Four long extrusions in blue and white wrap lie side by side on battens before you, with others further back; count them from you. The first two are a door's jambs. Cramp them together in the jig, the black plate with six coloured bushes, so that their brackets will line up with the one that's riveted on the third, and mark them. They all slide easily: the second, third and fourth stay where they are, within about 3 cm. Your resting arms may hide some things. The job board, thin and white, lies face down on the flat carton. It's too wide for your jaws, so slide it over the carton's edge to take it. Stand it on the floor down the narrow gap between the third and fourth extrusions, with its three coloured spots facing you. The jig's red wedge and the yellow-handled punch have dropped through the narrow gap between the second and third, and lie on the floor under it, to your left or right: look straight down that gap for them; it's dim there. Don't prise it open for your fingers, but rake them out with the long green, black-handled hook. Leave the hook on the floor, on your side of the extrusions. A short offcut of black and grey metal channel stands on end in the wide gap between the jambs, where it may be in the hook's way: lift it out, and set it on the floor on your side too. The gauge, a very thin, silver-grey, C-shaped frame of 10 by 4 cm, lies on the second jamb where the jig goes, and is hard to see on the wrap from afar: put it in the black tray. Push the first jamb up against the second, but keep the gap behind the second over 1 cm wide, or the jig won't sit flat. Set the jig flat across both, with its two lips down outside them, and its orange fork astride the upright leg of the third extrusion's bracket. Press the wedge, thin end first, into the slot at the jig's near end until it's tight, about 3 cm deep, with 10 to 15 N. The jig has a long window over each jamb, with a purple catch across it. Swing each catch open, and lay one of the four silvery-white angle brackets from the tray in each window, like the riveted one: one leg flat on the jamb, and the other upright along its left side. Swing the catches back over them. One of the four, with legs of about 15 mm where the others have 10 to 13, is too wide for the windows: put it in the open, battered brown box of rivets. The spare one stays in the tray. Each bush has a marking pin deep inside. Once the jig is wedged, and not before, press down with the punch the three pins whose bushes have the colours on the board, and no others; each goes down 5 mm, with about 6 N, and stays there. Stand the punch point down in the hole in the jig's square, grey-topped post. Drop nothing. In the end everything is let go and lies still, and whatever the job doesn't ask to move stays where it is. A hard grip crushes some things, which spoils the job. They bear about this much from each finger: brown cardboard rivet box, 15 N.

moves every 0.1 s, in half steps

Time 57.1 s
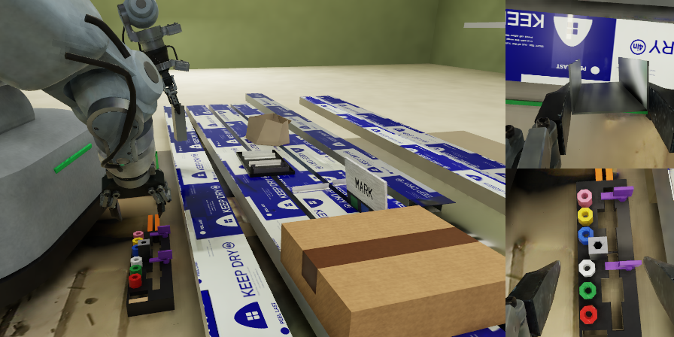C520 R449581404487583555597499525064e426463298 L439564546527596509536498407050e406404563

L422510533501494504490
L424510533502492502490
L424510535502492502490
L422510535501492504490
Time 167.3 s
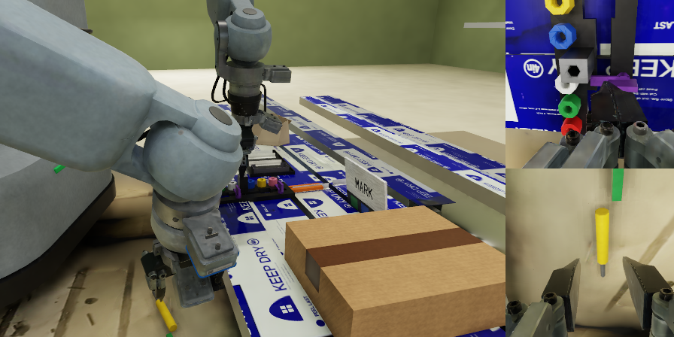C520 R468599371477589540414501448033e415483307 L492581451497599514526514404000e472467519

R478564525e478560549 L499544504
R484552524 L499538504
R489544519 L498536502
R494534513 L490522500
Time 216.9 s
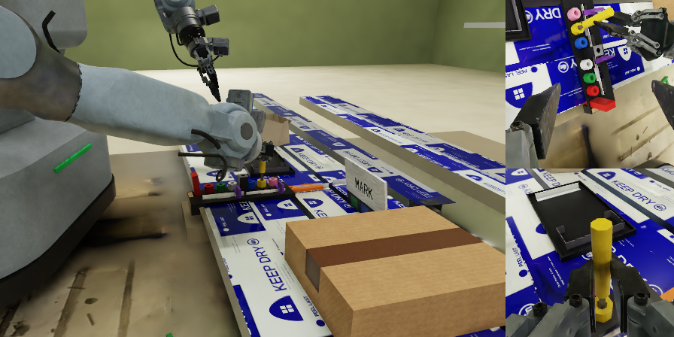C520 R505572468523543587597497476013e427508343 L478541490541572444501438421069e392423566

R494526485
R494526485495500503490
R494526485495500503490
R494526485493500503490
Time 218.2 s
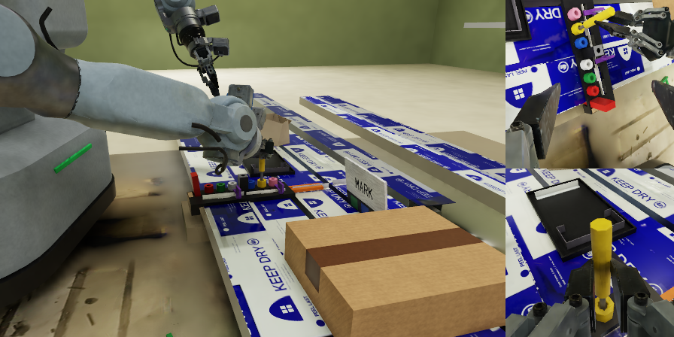C520 R505572469523546586597498476013e427507342 L478541490541572444501438421069e392423566

R502460500
R479448491504500499490
R460438482510500498490
R459462478509500497490
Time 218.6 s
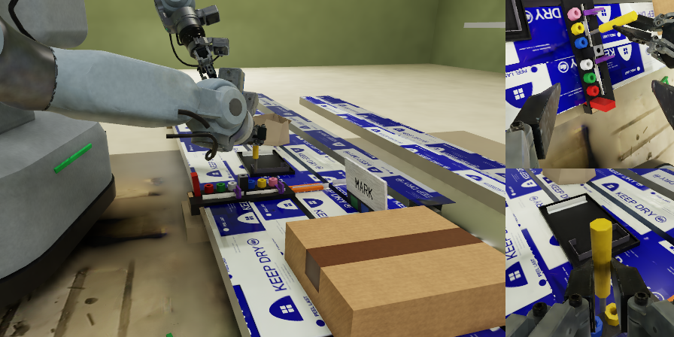C520 R501563467523544587597498476013e423506337 L478541490541572444501438421069e392423566

R472482484
R482494485
R488496486
R492498489
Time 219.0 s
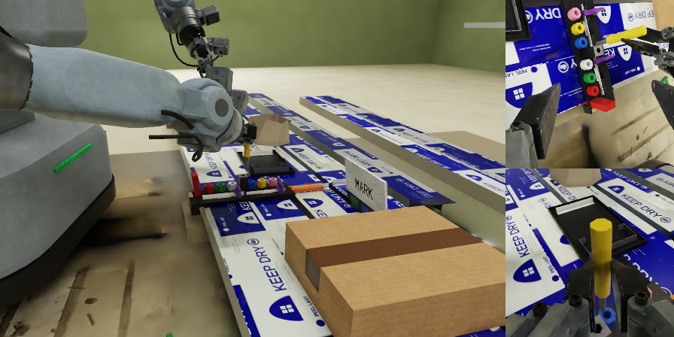C520 R496561464523542588597498476013e419505333 L478541490541572444501438421069e392423566

R492498489
R490498488
R490498488
R495496491
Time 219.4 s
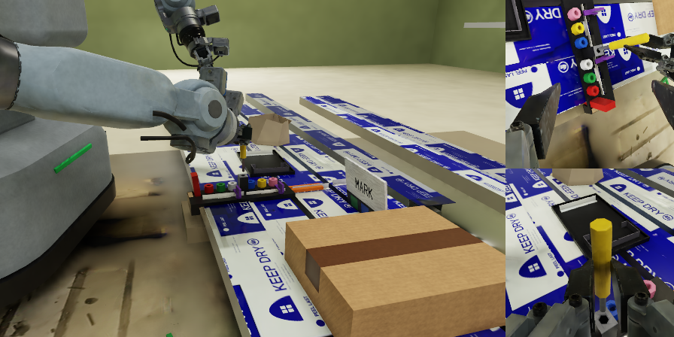C520 R494561462523542588597498476013e417504331 L478541490541572444501438421069e392423566

R501496496
R503496496
R503498496
R503498496
R503498496
hold
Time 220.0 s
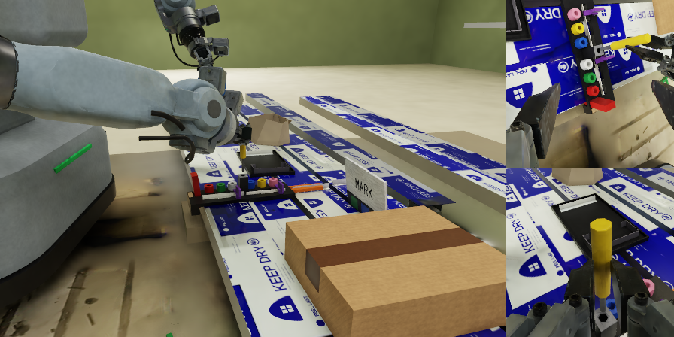C520 R494561462523542588597498476013e417504331 L478541490541572444501438421069e392423566

hold
hold
R500504498
R501510496
R499516496
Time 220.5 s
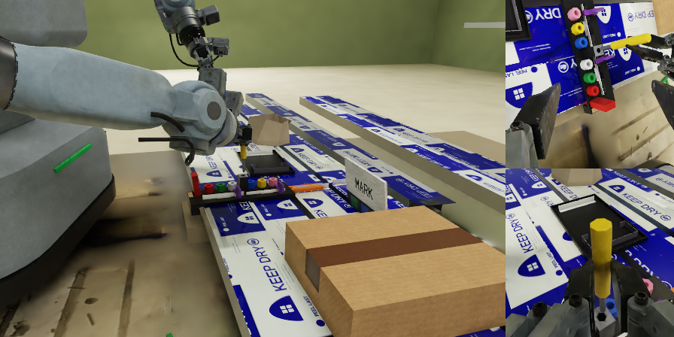C520 R494561461524541588597497475013e417504331 L478541490541572444501438421069e392423566

R498518498
R498516500
R496516501
R495518503
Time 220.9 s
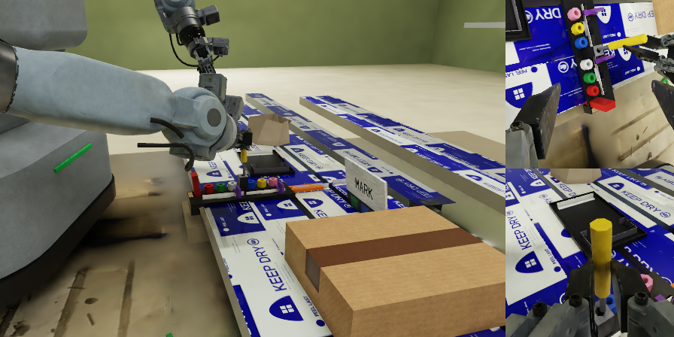C520 R495563461524541588597497475013e417504331 L478541490541572444501438421069e392423566

R500500500
R500500500500500500490
R502494502
hold
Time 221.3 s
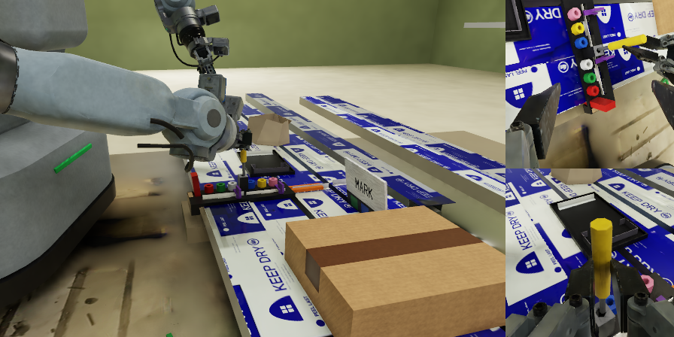C520 R494563461524541588597497476013e417504331 L478541490541572444501438421069e392423566

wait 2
R498502500
R496500499
R496504499
R498506500
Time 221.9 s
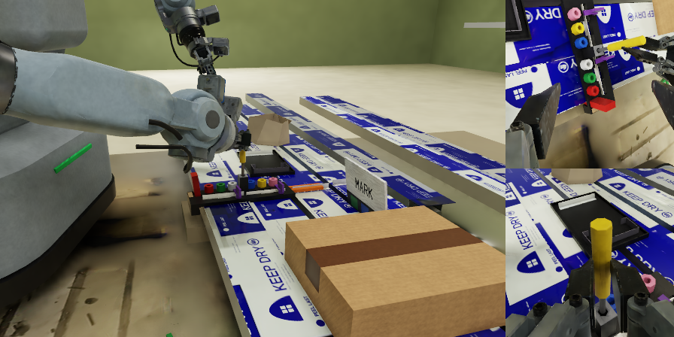C520 R494564461524541588597497475013e416504331 L478541490541572444501438421069e392423566

R500508500
R498510500
R498512500
R498516500
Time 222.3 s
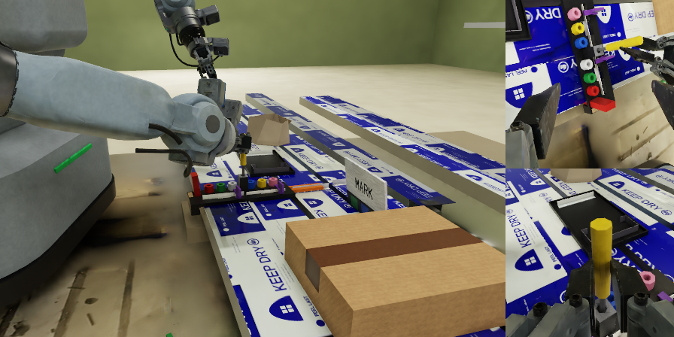C520 R494565461524540588597497475013e416505332 L478541490541572444501438421069e392423566

R498514502
R498514500
R498516500
R498514500
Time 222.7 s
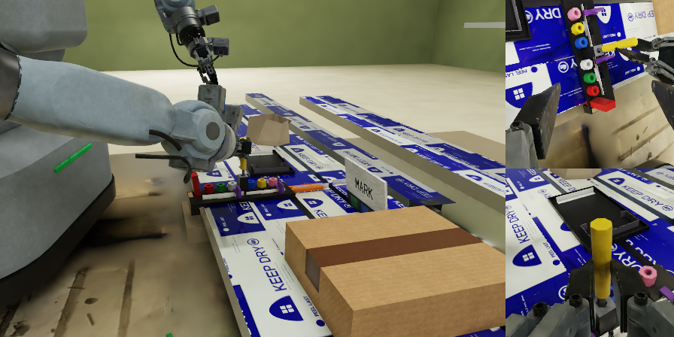C520 R494568461524540588597497475013e416505333 L478541490541572444501438421069e392423566

R498514500
R498514502
R498514502
R498514500
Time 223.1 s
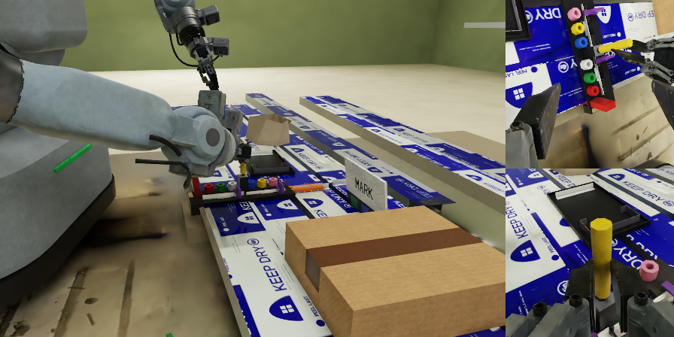C520 R494570461524540588597497475013e417506333 L478541490541572444501438421069e392423566

R498514500
R498514500
R498508502
R498504502
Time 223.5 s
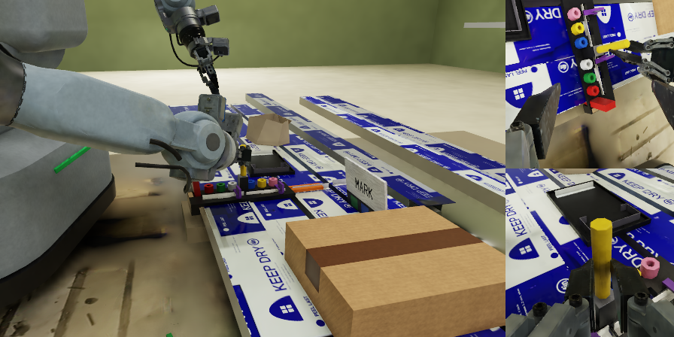C520 R494571461524540588597497475013e417506334 L478541490541572444501438421069e392423566

R500500500
hold
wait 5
R500500500500500500531
R500500500502500500531
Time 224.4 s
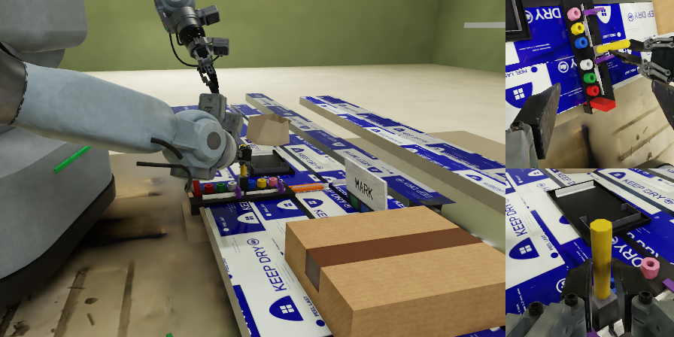C520 R494571461524541588597497475016e417506334 L478541490541572444501438421069e392423566

R500500500502500500525
R498502500500500500509
hold
hold
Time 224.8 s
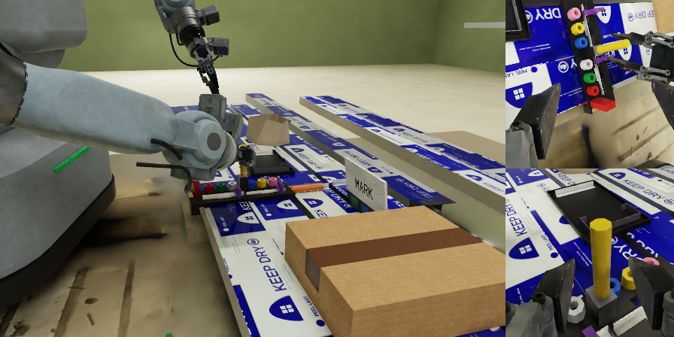C520 R494571461524540588597497475042e417506334 L478541490541572444501438421069e392423566

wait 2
R493488477
R487476452
R485466441
R482458449
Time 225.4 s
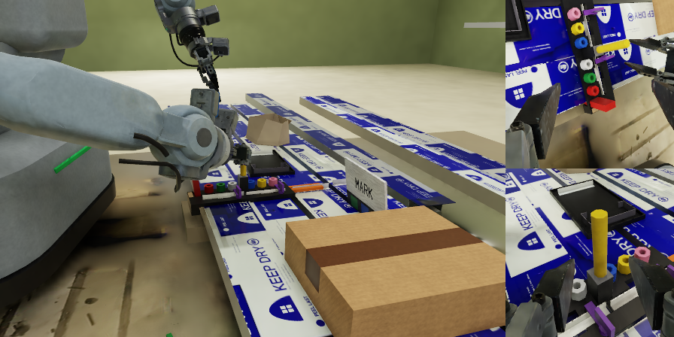C520 R492567452524541588597497475042e413501326 L478541490541572444501438421069e392423566

R472438447502500500511
R465422440500500500511
R463412440500500498517
R462408442502500498512
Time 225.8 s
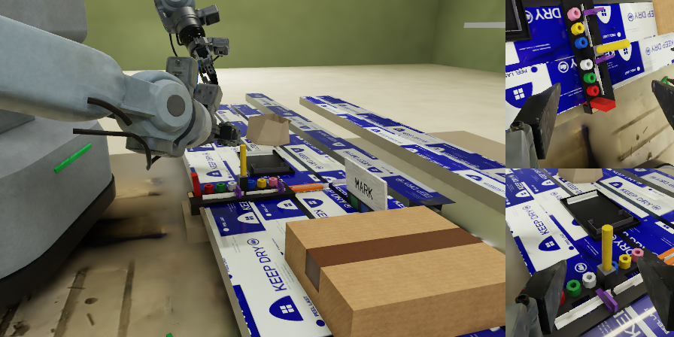C520 R486555441524541588597497475054e407492314 L478541490541572444501438421069e392423566

R461410439502500500516
R463410438500498500511
R477444464500498498507e475452466
R491478493e485490494
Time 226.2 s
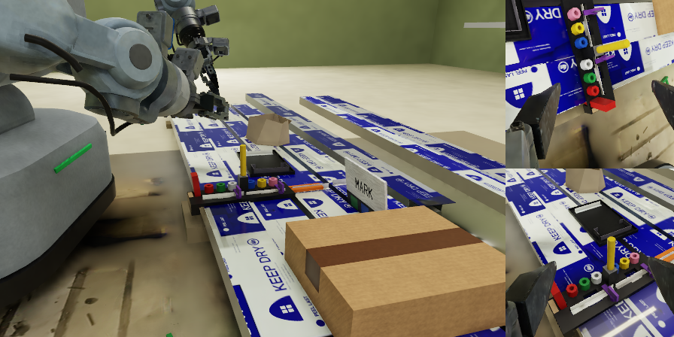C520 R479540430524540588597497475070e401478302 L478541490541572444501438421069e392423566

R495498503
hold
hold
hold
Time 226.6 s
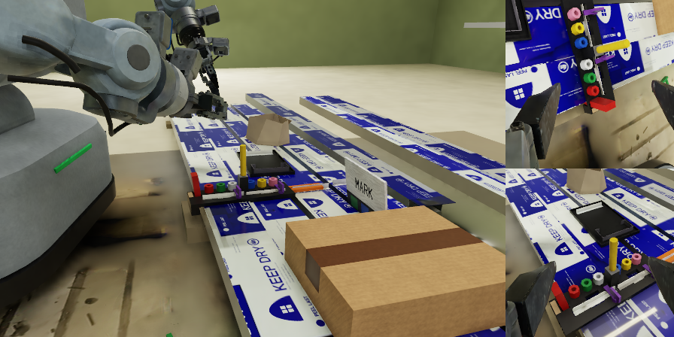C520 R479540430524540588597497475070e400478302 L478541490541572444501438421069e392423566

hold
hold
hold
hold
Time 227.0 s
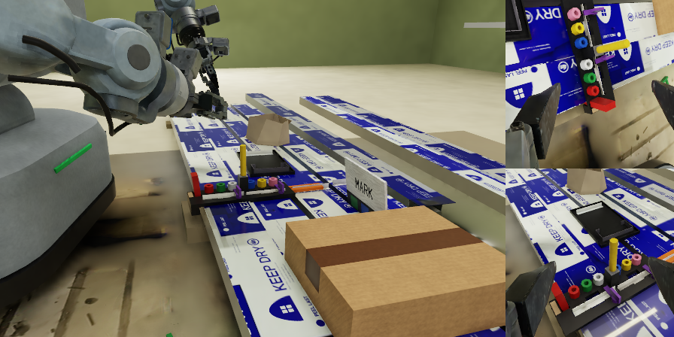C520 R479539430524540589597497475070e400478302 L478541490541572444501438421069e392423566

hold
hold
hold
hold
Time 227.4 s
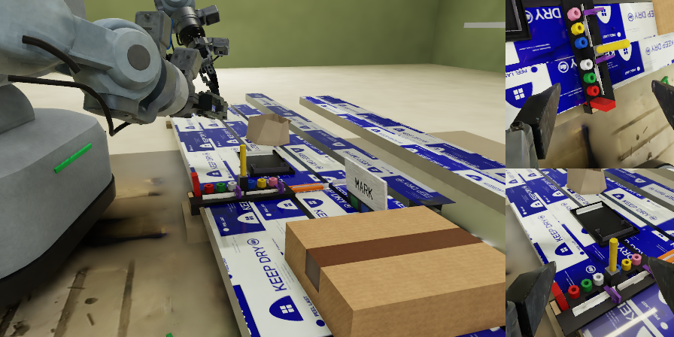C520 R479540430524540589597497475070e400478302 L478541490541572444501438421069e392423566

done
